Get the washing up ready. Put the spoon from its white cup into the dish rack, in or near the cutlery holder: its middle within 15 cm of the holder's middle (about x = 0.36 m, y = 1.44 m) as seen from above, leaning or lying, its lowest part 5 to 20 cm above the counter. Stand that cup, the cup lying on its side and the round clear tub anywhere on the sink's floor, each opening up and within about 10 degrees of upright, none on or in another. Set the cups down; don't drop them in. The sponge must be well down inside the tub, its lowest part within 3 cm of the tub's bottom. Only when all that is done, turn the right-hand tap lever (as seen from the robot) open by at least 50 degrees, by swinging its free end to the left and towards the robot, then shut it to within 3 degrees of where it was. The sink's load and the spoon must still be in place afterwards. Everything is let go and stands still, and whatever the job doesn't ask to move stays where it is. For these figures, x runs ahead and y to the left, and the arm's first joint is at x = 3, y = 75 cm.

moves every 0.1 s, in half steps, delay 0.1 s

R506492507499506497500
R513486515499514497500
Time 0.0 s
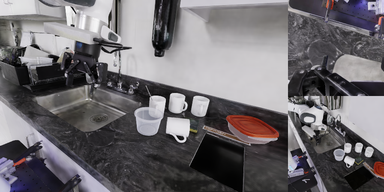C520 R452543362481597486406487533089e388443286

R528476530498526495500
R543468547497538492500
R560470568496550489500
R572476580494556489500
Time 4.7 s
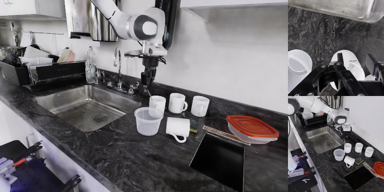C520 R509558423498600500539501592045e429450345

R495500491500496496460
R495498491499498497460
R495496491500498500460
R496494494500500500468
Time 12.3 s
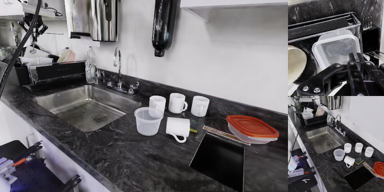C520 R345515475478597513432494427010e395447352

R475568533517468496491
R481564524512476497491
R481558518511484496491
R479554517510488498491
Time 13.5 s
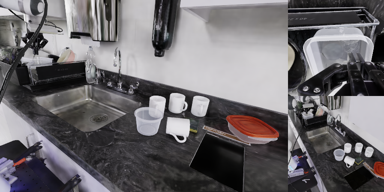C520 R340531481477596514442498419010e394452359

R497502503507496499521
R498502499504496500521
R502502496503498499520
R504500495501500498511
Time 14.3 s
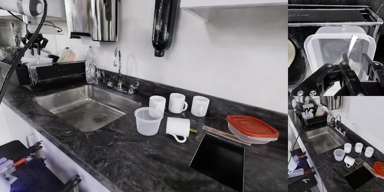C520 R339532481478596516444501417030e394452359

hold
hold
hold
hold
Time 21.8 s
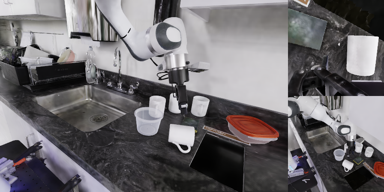C520 R545564374520593471483474405089e437452342

R511504474483510519500
R514504484480512522500
R515512487481510518500
R517522486483508514500
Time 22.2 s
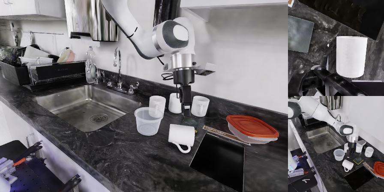C520 R545563370510593464481466408089e440454344

R514530484487506510500
R510534482490504507500
R507542479494504504500
R502550475494502504500
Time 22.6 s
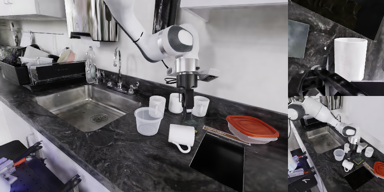C520 R546568368506591460480462410089e443458346

R502562470
R504574467
R502570470
R501560472
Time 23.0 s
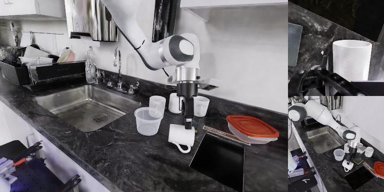C520 R546576364504591459480460411089e446461347

R501536483
R500518489
R501508494
R500504496
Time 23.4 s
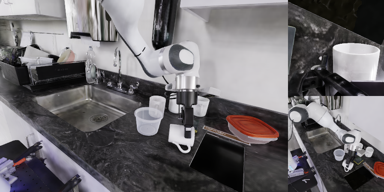C520 R546581362504591458480460411089e447462348

R500504496
R500504496
R500504496499500497460
R501502494499500497460
R500500496499500497460
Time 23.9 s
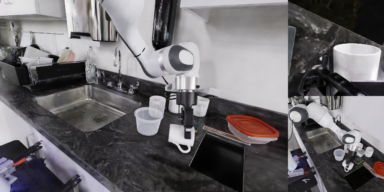C520 R546581362504591459480460410077e447462348

R499498497498500499460
R498498499498500499460
R498498499498500499460
R498498499498500499460
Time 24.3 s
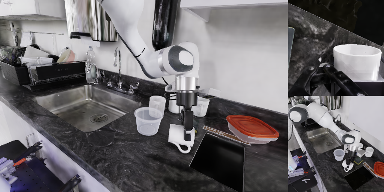C520 R546581361505591459480460410070e447462348

hold
hold
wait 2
R501484498
R501472498
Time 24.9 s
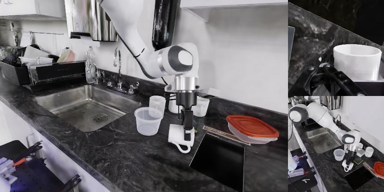C520 R546581361505591458480460411070e447462348

R500452500
R498432499
R496428500
R496430500
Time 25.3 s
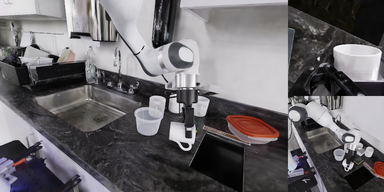C520 R546576361506591458479460411070e446460347

R496448500
R496466498
R496480498
R498486499
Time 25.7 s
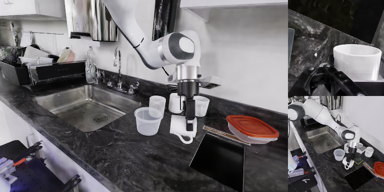C520 R546571361506591458479461411070e444458346

R500488500
R502490501
R504492502
R502496501
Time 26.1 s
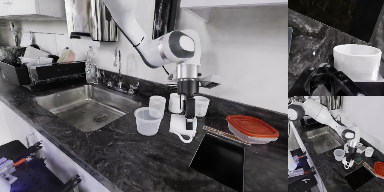C520 R546570361505590458479460411070e444458345

hold
hold
hold
hold
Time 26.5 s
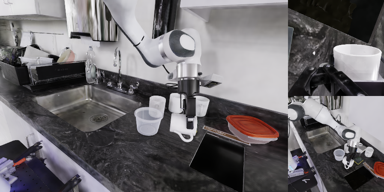C520 R546570361505590458480459411070e443457345

R496488498498504495490
R494472499496506489490
R481448498489512480490
R468430499484516471490
R443424501482520466490
R423424501482520462490
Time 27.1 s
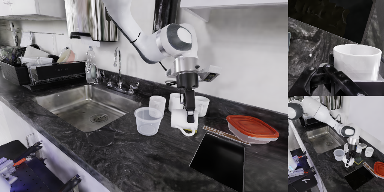C520 R545561361513586450471455415070e438454345

R399432502481522454490
R384438501480522450490
R369448506482522446490
R363456510483520444490
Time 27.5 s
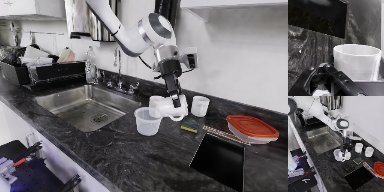C520 R531550363525574438453453425070e427448342

R360466515485518443490
R362474520486516442490
R365482528487514440490
R368488532486512437490
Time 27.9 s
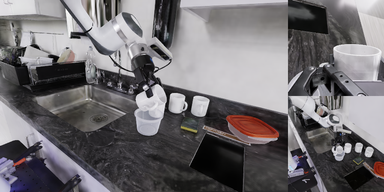C520 R511544366537558428435461435070e418444339

R374496539487510435490
R378502545487508435490
R386512551487506435490
R397522555486506437490
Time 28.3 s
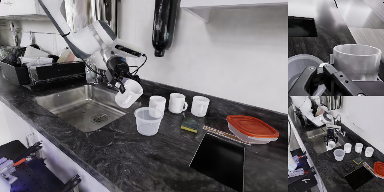C520 R490543372548539422422477441070e412444344

R409536558488504442490
R416544562490504448490
R417560571493504462490
R414574576496506474490
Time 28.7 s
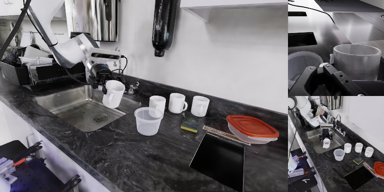C520 R476547380556522420419493441070e408450355

R418590578498506484490
R422602577500506489490
R435618570501506492490
R441630564501506492490
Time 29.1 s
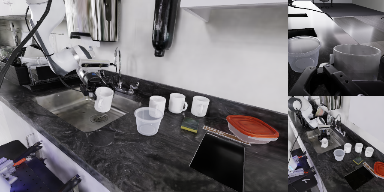C520 R464560391557519420419496441070e405460368

R454648554501506492490
R462664547501504494490
R475668537501504494490
R482664527502504495490
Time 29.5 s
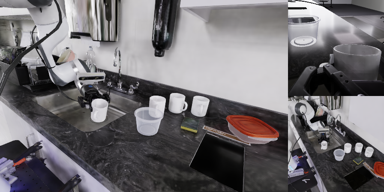C520 R458578397557517420419497442070e404473380

R488642519504504495490
R490618513504504495490
R491596511506504496490
R490584509505506498490
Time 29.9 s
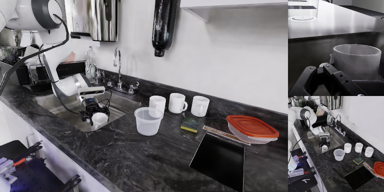C520 R458595399557515420419497442070e404486387

R490572507507506499490
R490566502505504498490
R492552499505504498490
R493542497505504498490
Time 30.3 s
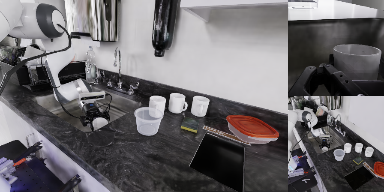C520 R458601400557515419419496442070e404492390

R493534497507504499490
R493528497507504499490
R491526496507504499490
R492526494507504499490
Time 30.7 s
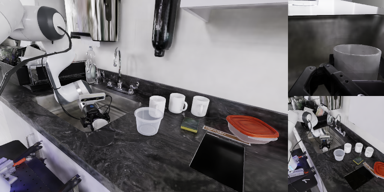C520 R458602400557516419419497442070e404493390

R493524495505504498519
R496518494503504499519
R497510497503502499519
R498506499502502501513
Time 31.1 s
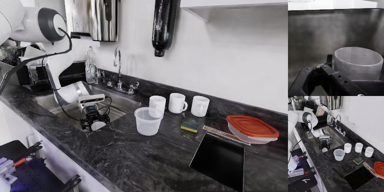C520 R457605399556517419418499443086e405494390

R497504501
hold
hold
hold
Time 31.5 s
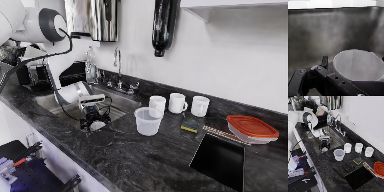C520 R457605399555518419418499443089e405494390

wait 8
R496482509
R490464518
R484442528
R477418533
R476410529505500504500
R481410522511500509500
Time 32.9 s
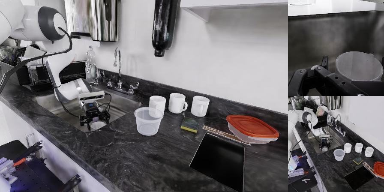C520 R455600404555519419417501444089e405491389

R490414509520500515500
R497416492526498520500
R506418476537498525500
R513416464545498531500
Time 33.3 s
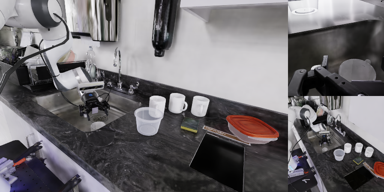C520 R454590408554533422417504444089e406478382

R519412456551500533500
R523410451554500537500
R527412448554498537483
R529416449555498535483
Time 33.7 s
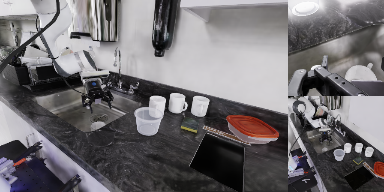C520 R460580406545560434415506448087e410459366

R532424451555498535460
R535430454555498535464
R539436460555498535468
R543440466555496535474
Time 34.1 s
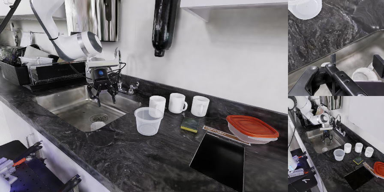C520 R467570403532582453412507452057e412445344

R546444474555496535484
R546448479555496533493
R546454485552496531500
R544460489549496528500
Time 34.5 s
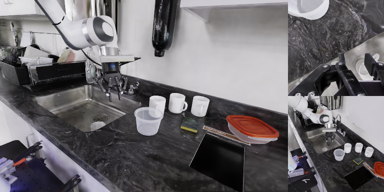C520 R477563401515596478410505457040e411440329

R537468495540496524500
R534474497533494519500
R552472505524492515500
R572466514518492510500
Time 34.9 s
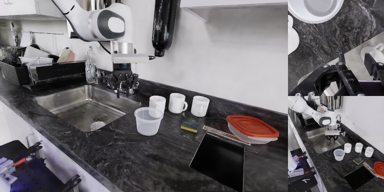C520 R484559401504600497409502460040e412439324

R605462529509492504500
R631464540504492502500
R630482546498490504500
R624498550494490504500
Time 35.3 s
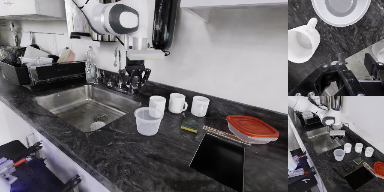C520 R500552405504600504408505460040e416441328

R601516544494490504500
R579524539494490504500
R550520526494490504500
R527512514494492504500
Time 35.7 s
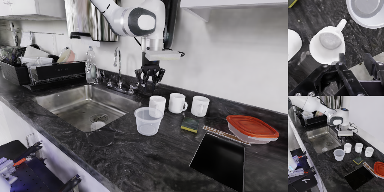C520 R513555411504600503409504460040e423445338

R510502507497492503500
R502496501497492503500
R499494497497492503500
R497494497497492503500
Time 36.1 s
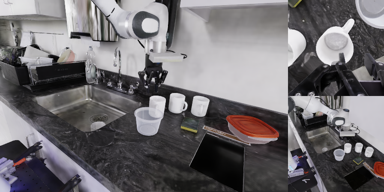C520 R514555412503600502409504459040e425446341

R499496497498492504500
hold
hold
hold
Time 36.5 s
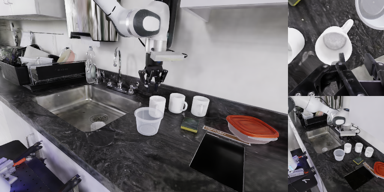C520 R514554411502600501410502456040e425447341

hold
hold
hold
hold
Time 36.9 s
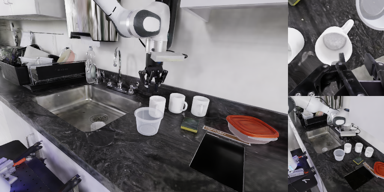C520 R514555412502600501410502456040e425447342

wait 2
R499514497
R499528497
R499548497
R501564498
